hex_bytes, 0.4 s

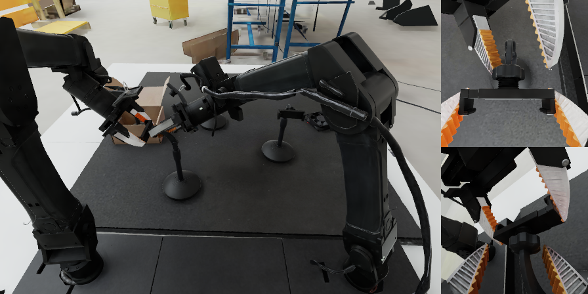R -153 355 469, -89 37 -26, 5 65 76, 53. L -192 360 480, 70 71 -5, -7 0 -100, 73. Camera 561, 0 65 76, 100 0 0

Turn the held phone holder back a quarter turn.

7628836F35478A181758780581B8077EC7F281A5C5
